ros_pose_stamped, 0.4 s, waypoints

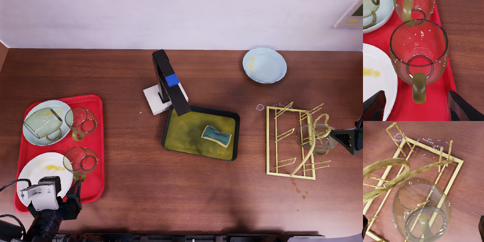R 333 -471 184, 49 31 -81, 36 -93 -13, 96. L 171 332 117, 79 7 -61, 8 -100 -1, 57. Camera 149 -1 707, 36 1 -93, 2 -100 0
right_pose: {position: {x: 0.3327, y: -0.4711, z: 0.1835}, orientation: {x: -0.940, y: -0.154, z: -0.282, w: 0.116}}
right_gripper: {position: 0.0955}
left_pose: {position: {x: 0.1709, y: 0.3315, z: 0.1172}, orientation: {x: -0.897, y: -0.034, z: -0.441, w: 0.025}}
left_gripper: {position: 0.0570}

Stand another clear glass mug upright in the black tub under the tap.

right_pose: {position: {x: 0.3423, y: -0.4833, z: 0.2183}, orientation: {x: -0.900, y: -0.233, z: -0.356, w: 0.095}}
right_gripper: {position: 0.0956}
left_pose: {position: {x: 0.1830, y: 0.3325, z: 0.0723}, orientation: {x: -0.901, y: -0.061, z: -0.430, w: 0.021}}
left_gripper: {position: 0.0563}
